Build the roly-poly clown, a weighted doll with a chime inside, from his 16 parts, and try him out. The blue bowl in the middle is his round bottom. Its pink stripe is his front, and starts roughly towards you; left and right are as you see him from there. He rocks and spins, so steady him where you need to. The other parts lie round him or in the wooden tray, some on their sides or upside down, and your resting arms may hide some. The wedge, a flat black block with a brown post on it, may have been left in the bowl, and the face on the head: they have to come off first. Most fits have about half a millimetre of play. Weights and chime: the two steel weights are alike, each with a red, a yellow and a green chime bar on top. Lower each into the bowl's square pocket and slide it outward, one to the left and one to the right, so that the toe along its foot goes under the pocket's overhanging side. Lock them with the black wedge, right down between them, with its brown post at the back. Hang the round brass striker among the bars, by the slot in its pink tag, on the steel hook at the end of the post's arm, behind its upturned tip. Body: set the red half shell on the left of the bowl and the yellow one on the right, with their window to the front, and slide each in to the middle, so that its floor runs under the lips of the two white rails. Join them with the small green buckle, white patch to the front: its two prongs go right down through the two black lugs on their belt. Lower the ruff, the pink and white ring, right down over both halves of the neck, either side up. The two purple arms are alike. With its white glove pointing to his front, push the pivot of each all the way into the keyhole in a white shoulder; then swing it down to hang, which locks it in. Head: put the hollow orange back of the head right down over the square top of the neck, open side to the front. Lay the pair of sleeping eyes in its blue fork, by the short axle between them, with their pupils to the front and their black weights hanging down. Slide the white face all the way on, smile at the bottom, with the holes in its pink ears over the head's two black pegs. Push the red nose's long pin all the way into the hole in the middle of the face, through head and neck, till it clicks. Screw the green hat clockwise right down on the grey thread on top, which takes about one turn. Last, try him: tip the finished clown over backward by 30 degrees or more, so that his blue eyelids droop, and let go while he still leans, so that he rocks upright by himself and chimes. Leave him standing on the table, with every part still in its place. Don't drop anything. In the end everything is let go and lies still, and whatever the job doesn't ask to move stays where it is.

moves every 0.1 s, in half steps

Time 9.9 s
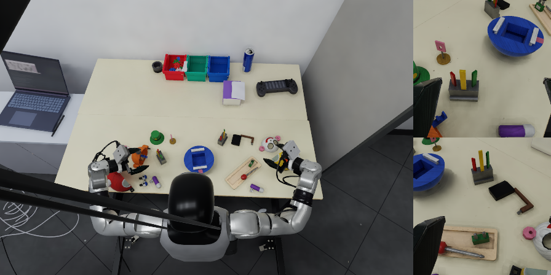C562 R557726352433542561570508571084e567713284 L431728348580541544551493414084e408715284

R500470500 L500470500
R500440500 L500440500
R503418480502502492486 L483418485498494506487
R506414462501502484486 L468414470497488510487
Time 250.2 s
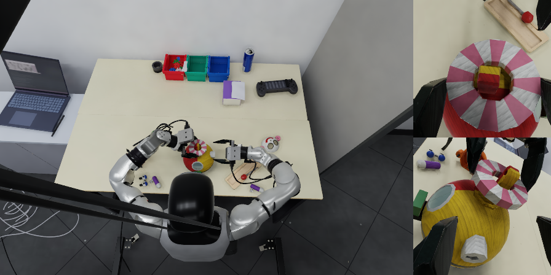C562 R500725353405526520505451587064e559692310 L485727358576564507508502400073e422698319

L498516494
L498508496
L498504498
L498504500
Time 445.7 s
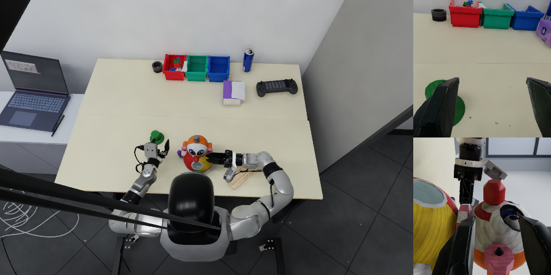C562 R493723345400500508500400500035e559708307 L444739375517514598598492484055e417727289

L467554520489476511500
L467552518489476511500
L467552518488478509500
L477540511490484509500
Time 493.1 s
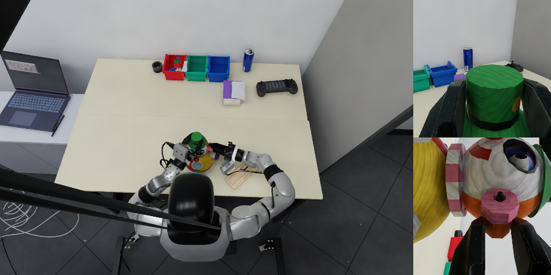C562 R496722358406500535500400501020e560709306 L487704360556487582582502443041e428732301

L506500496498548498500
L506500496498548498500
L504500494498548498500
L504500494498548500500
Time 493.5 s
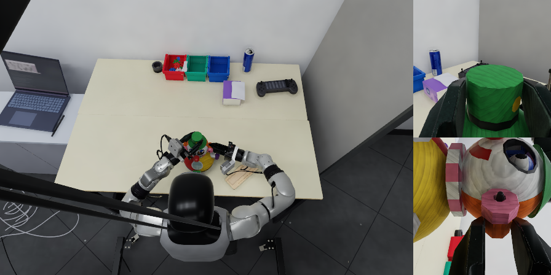C562 R496722358406500535500400501020e560709306 L488704359576486563564502423041e423728301

L504500494498550500500
L504502494498550500500
L504502492498550500500
L502502492496548500500
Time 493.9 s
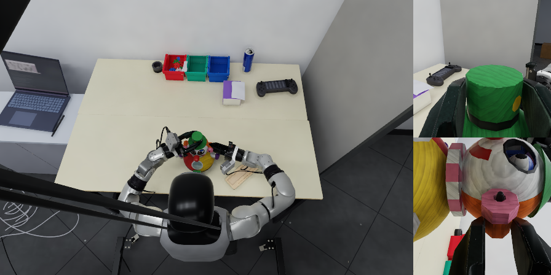C562 R497722358406500535500400500020e560709306 L488704359591487539540502408041e422724305

L501502490496550500500
L501502490496550500500
L499500490498548500500
L498500492498548498500
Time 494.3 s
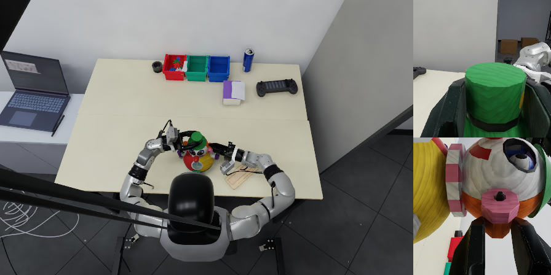C562 R496722358406500535500400501020e560709306 L489705358599488512512500401040e425721312

L496498492500548498500
L496498492500544500500
L496498492500540500500
L494496494500524500500
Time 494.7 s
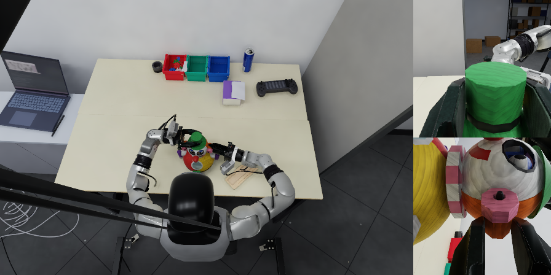C562 R496722357406500534501400501020e560709306 L489706357598488487487500401041e430717318

L494494496500512498500
L496494496
L496494498
L496492498
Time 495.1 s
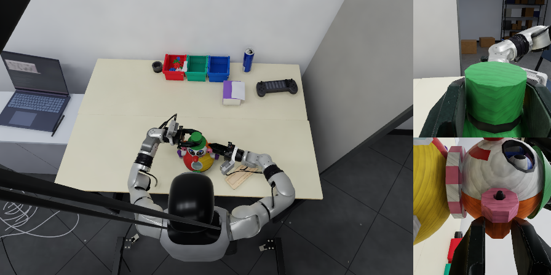C562 R496722357406500534500400501020e560709306 L489706357598487485485500401041e431716320

L496494498
L496492498
L496494498
L498494498
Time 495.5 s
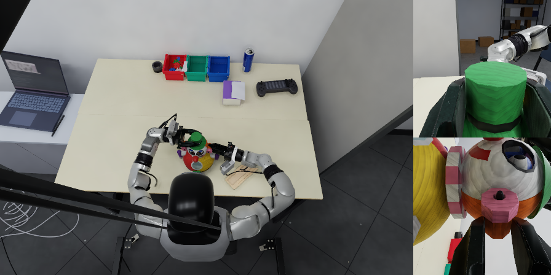C562 R496722357406500534500400501020e560709306 L489706357598488484484500401041e431716320

L498494500
L498494500
L498496500
L498496500
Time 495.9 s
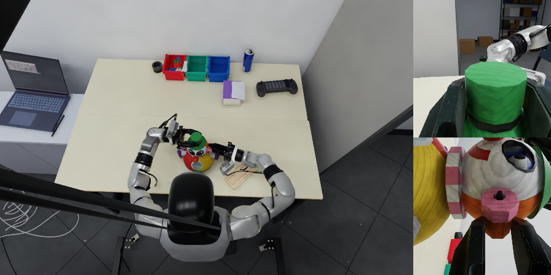C562 R496722357406500534501400501020e560709306 L489706357598488484484500401041e431716320

L498496500
L498496500
L498496500
L500496500
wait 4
L500500500500500500517
L502502500500500500517
L504506504498498502509
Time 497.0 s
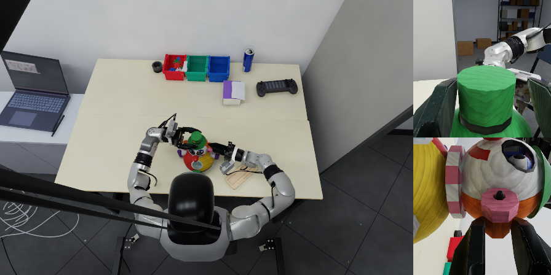C562 R496722358406499535501400500020e560709306 L488704356597486482482501402057e431716319

L504508506
L502506506498486502500
L502502506498474502500
L502500506498462500500
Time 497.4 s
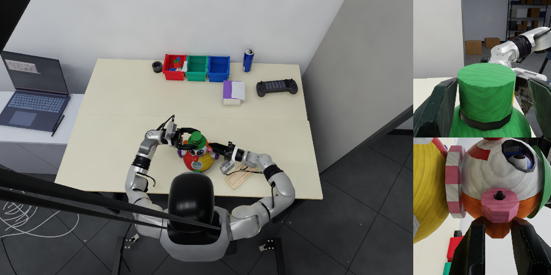C562 R496722358406500535501400500020e560709306 L488705357599487492492501400057e428717317

L504498506498458500500
L504498506498456500500
L504498508498454500500
L502500508500454500500
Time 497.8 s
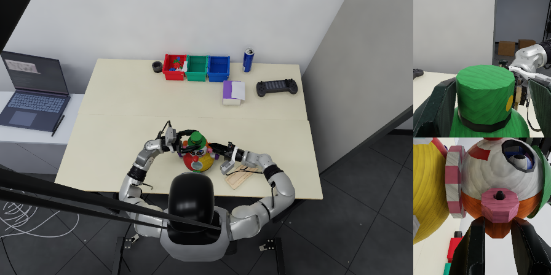C562 R496722357406500534501400501020e560709306 L488704357598486517517500402057e423722309

L501500510500454500500
L499502510500454500500
L497504510498454500500
L497504510498452502500
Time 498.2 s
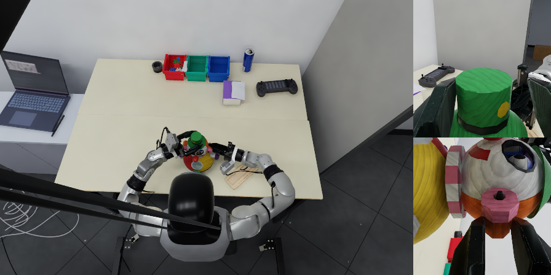C562 R496722357406500534501400501020e560709306 L488704357590485542542500409057e421725303

L497506510498452502500
L497508510498452502500
L495512510498452502500
L494514508498452504500
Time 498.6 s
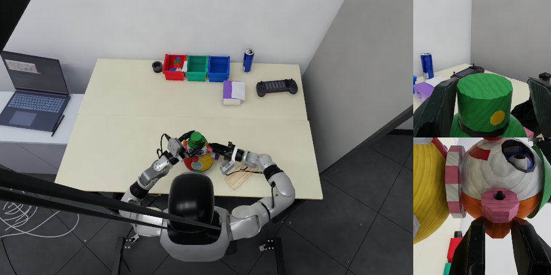C562 R496722357406500534501400501020e560709306 L488702358575485564565500424057e423728301

L494516508496452504500
L492516508496450504500
L492518508496452504500
L494514506498452504500
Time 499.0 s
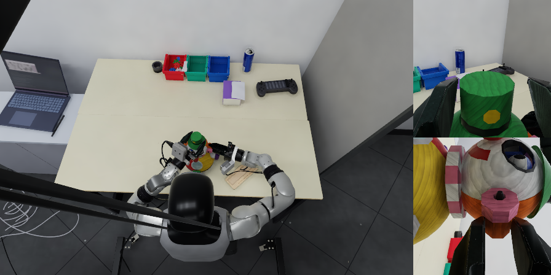C562 R496722357406500534501400501020e560709306 L487703359555485582583499444057e429732302

L492514506498452504500
L492514504498454506500
L492514502498458506500
L494514500498474506500
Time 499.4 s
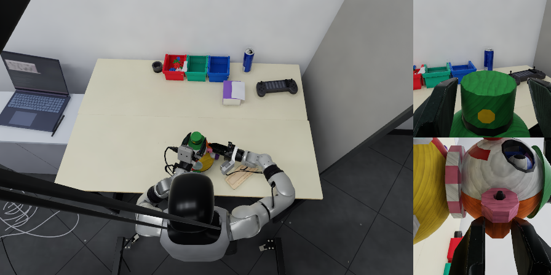C562 R496722357406500534501400501020e560709306 L487703359535486593594499465057e436735304

L496512500498486504500e506500504
L496510500500492504500
L500508500
L500512502
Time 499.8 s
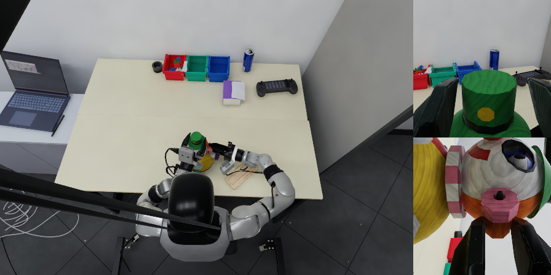C562 R496722357406500534501400501020e560709306 L487703359532486594595500468057e437734305

L498510502
L498508502
L498506500
L498504500
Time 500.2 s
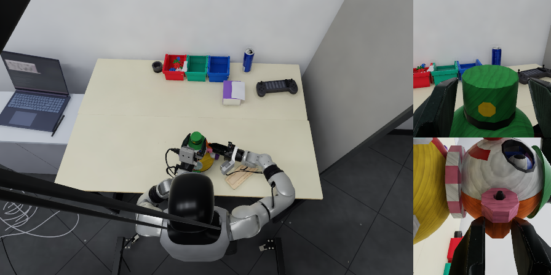C562 R496722357406500534501400501020e560709306 L486704360530486594595501469057e437735305

hold
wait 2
L498500502
L496500504
L496498504500500500495
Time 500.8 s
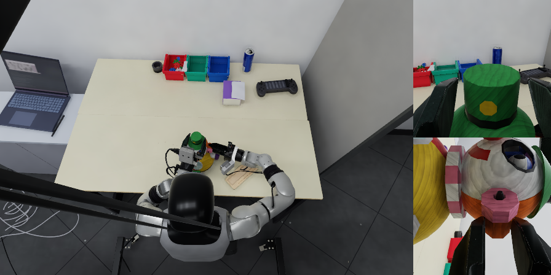C562 R496722357406500534501400501020e560709306 L486704360530486594595501470056e437735304

L496498504500500500495
L498500502500500500494
L500500500500500500494
L500500500500500500494
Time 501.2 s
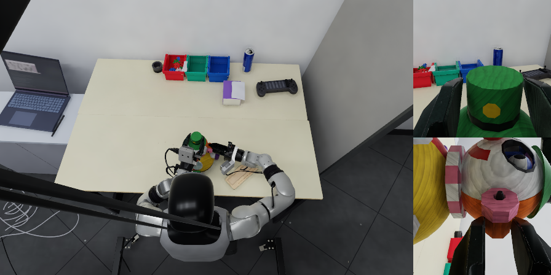C562 R496722357406500534501400501020e560709306 L486704360530486595595501470048e437735304

L500500500500500500494
L502500500500500500494
L500500500500500500494
L502500500500500500494
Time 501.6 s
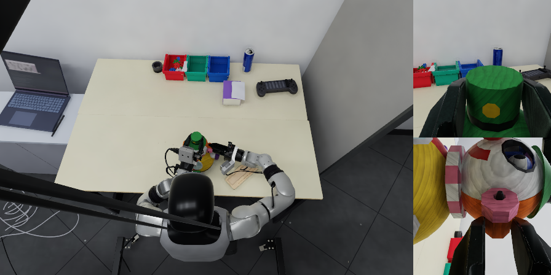C562 R496722357406500534501400501020e560709306 L486704360530486594595501470041e437735304

L502500500500502500494
L502500500500502500495
L500500500500500500495
L500500500500512500507
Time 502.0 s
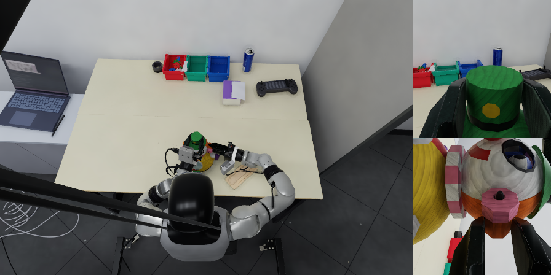C562 R496722357406500534501400501020e560709306 L486704360531486594595501469041e436734304

L502502500500524500500
L504500498500536500500
L504500498500540500500
L504500498500544500500
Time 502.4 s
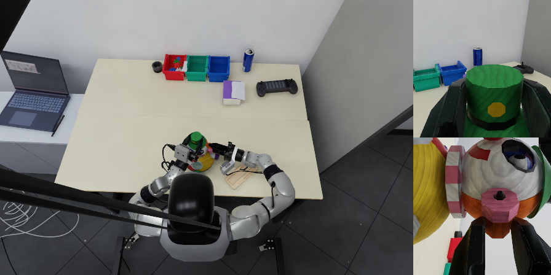C562 R496722357406500534501400501020e560709306 L486704360549486586587502451041e428732302

L504498498498544498500
L504498496498546498500
L504498496498546498500
L504498494500546500500
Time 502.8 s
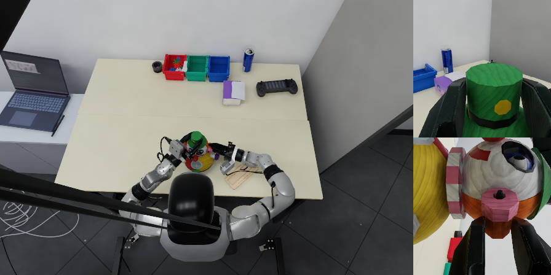C562 R496722357406500534501400501020e560709306 L487705360570487570571502429042e422728301

L504498494500546500500
L504498494500546500500
L504498492498548500500
L502498492498546500500
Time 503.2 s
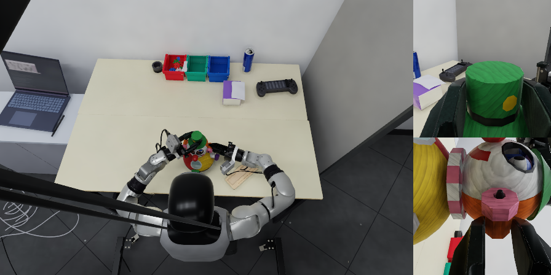C562 R496722357406500534501400501020e560709306 L488705360586488549550502413040e420724303

L501498490500546498500
L501496490500546498500
L501496490500548500500
L501496488500548500500
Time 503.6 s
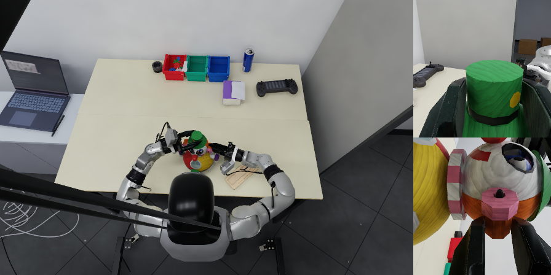C562 R496722357406500534501400501020e560709306 L488705360596488525525501403041e422721308

L501498488500548498500
L501498486500548498500
L499498486500548500500
L499498486500544500500
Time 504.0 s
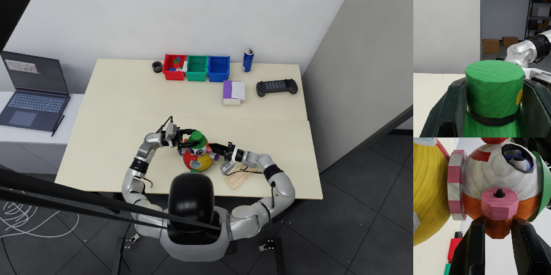C562 R496722357406500534501400501020e560709306 L488705359599488499499500400040e427717316

L499498488500540500500
L499496490500526498500
L497496490500516498500
L497496490502508500500
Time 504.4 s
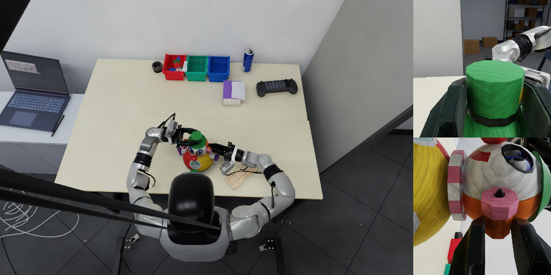C562 R496722357406500534501400501020e560709306 L488705358598487487487500401041e431715320

L500496492502506500500
L500494492
L500494492
L500494492
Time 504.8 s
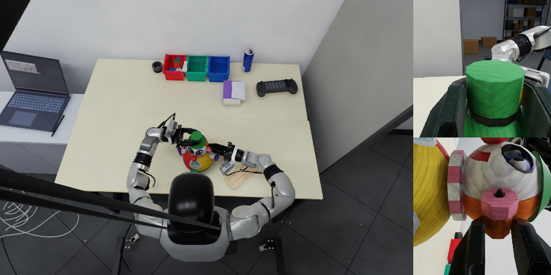C562 R496722357406500534501400501020e560709306 L488705358598487486486500401041e431715320

L500496492
L502496494
R502500504 L502496496
R502498504 L502496496
R502498504 L502496496
R502498504 L502496496
R502498504 L502496498
R502498504 L502496498
R502498504 L502496498
R502500504 L502496498
R502498504 L502496498
R502498504 L502496498
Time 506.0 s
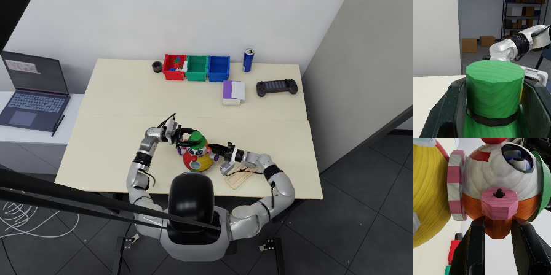C562 R496722357406500533501400501020e560709306 L488705358598488485485500401041e431715320

R502498504 L502498500500500500524
R502498504 L500500500500500500524
L500502508500496500513
L499502516498492500500
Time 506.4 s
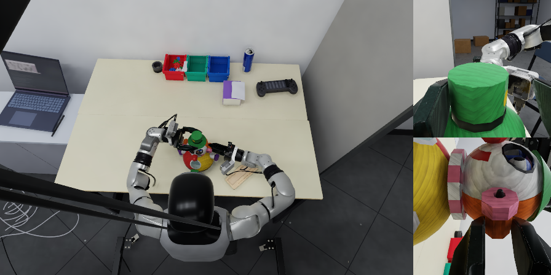C562 R496722357406500534500400501020e560709306 L488705356597488480480501402064e431715320

L473506521498490500500
L447510525498490500500
L425510526498486504500
L417506525498480506500
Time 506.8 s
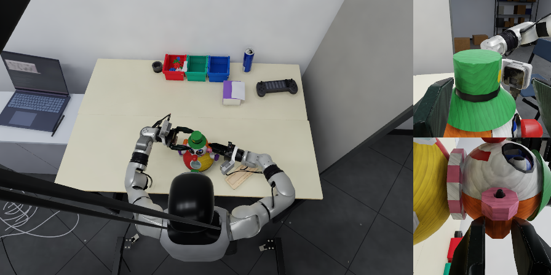C562 R496722357406500534500400501020e560709306 L480706357598490481481501402064e428713319

L421496516499470514500
L426490510495464518500
L432482502497462520500
L436480501497462520500
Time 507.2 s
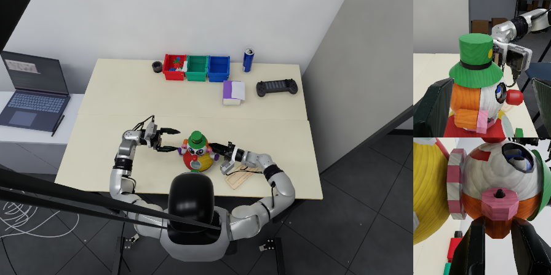C562 R496722357406500534500400501020e560709306 L467705356600503497497498400064e417709311

L434480502499460520500e443454439
L436480503499460520500e451450441
L456486506499470512500
L462490508498474508500
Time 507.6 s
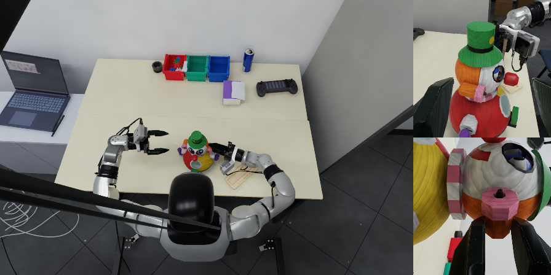C562 R496722357406500534500400501020e560709306 L459703353598515512512498401064e410702302

L457486512500472508500
L451488513501472512500
L461488512500476508500
L465490512500478506500
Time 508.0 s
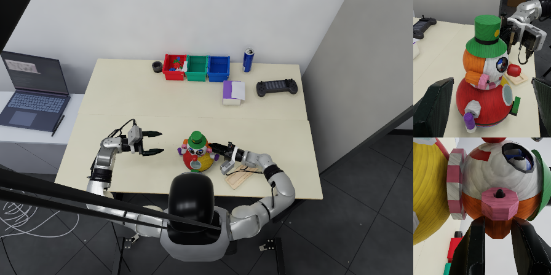C562 R496722357406500534500400501020e560709306 L454702353596522520520498402064e407698298

L467490512502478506500
L467490514502478506500
L469490514502480506500
L469490514502480506500
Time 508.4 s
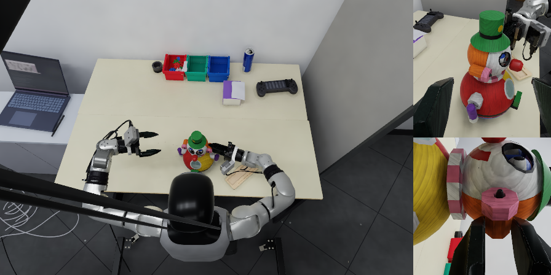C562 R496722357406500534500400501020e560709306 L451701352594525525526499403064e406696295

L469490516502480506500
L475492515502482504500
L479494517502486502500
L481496517502488500500
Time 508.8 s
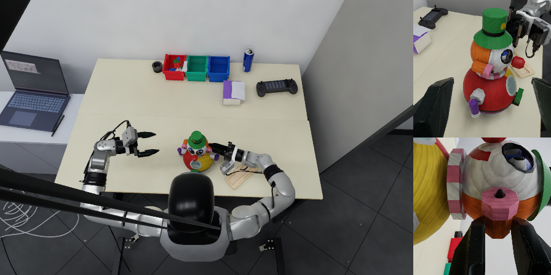C562 R496722357406500534500400501020e560709306 L450700352593527527528500404064e406694293

L481496517502486500500
L481500517502486502500
L483498517502486502500
L487492513504490500500
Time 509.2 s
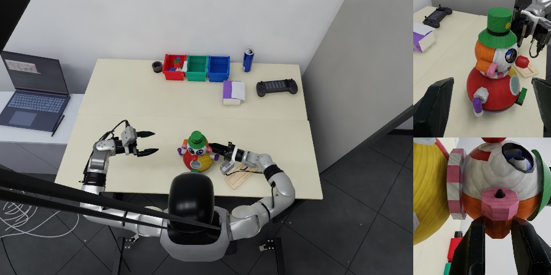C562 R496722357406500534500400501020e560709306 L448701353591527530531500405064e406694293

L490496509502494500500
L494498504
hold
hold
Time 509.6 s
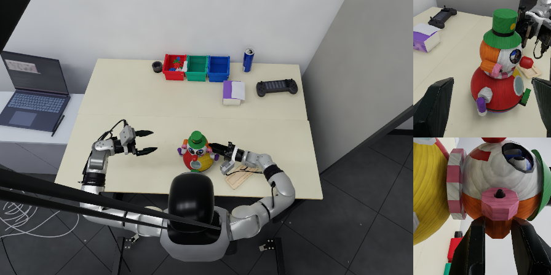C562 R496722357406500534500400501020e560709305 L447700354591527532533501406064e406694293

hold
R500500506494508502490
R501500512488516503490
R505498516486524503490
R505498516484526503490
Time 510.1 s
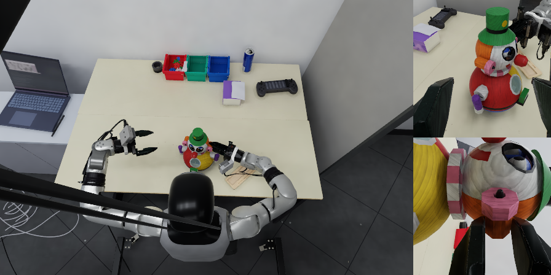C562 R497722359410501544503400507020e561709303 L447700354591527532533501406064e406694293

R507500514484526505490
R507500514484526505490
R511500511486524507490
R511502509486524507490
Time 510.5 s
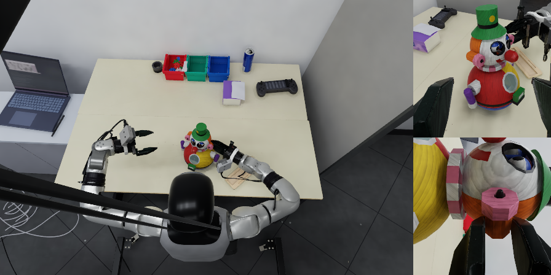C562 R499722362418502557508402516020e563709300 L447700354591527532533501406064e406694293

R513502515484520509490
R515504521480516509490
R520506529479510511490
R522508535477504515490
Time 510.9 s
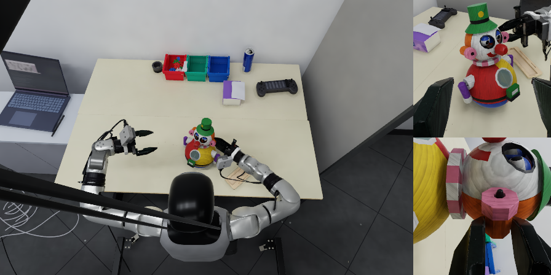C562 R502724366424505564517405527020e563709300 L447700354591527532533501406064e406694293

R522508537475500515490
R524510537475498515490
R515506523485500511490
R513506521487500511490
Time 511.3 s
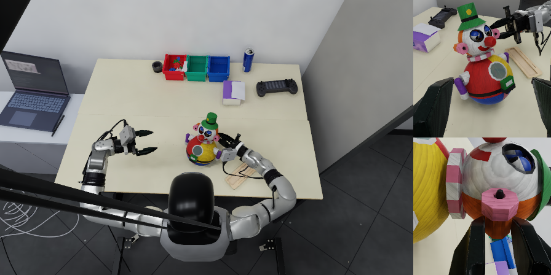C562 R505725371423507564524411539020e561711303 L447700354591527532533501406064e406694293

R513506521486500509490
R513506523486500509490
R509502514492498506490
R507502512494498504490
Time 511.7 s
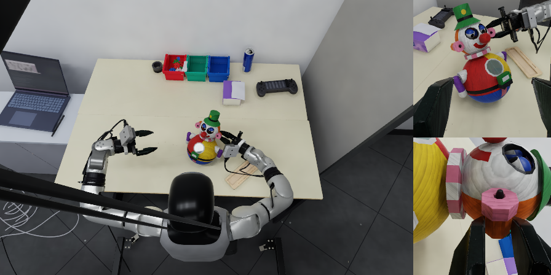C562 R507727375423508563528416546020e559712305 L447700354591527532533501406064e406694293

R507502512492498504490
R507502514492500506490
R509504514492500506490
R507502514492500506490
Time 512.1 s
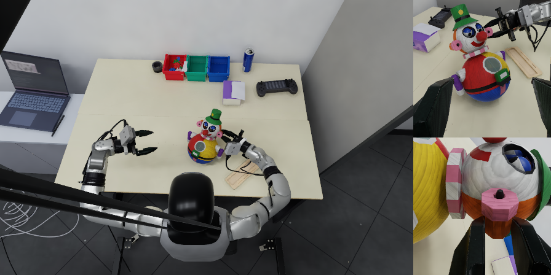C562 R509728377423509563531420550020e557713307 L447700354591527532533501406064e406694293

R505500510494500502490
R502498506
R498496502
R498496502
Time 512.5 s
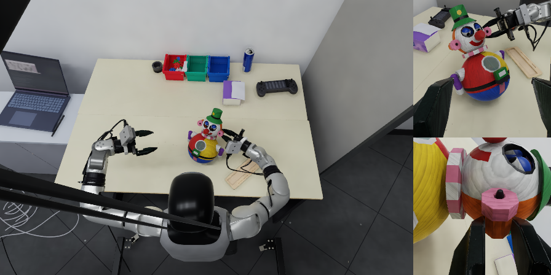C562 R509728378423510563532421552020e557713307 L447700354591527532533501406064e406694293

R498496502
R498496502
hold
hold
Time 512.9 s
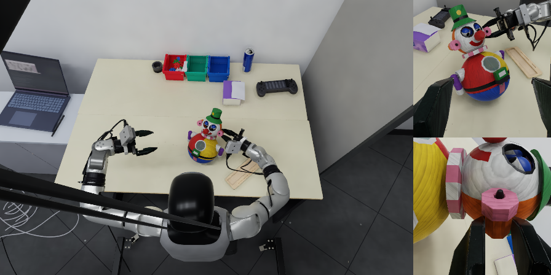C562 R509728378422510562532421552020e557713308 L447700354591527532533501406064e406694293

hold
R504498498502500502540
R510498493502500502540
R529498474500498500540
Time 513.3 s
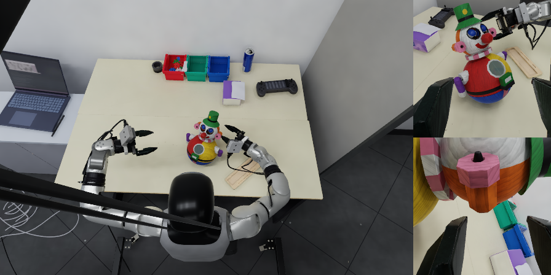C562 R512728378424509565533420550055e558712307 L447700354591527532533501406064e406694293

R542500454498494500522
R532498456498494502508
R522496461500492502500
R520498463500492502500
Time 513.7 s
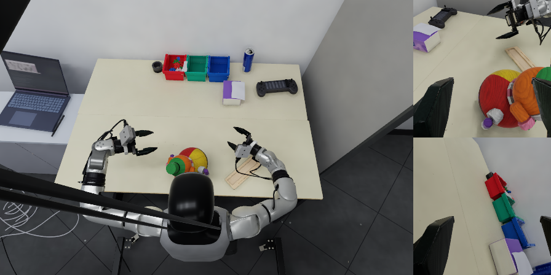C562 R520727372424509565533420550070e562710302 L447700354591527532533501406064e406694293

R524502465498494502500
R518502469498494502500
R515504473
R507504480
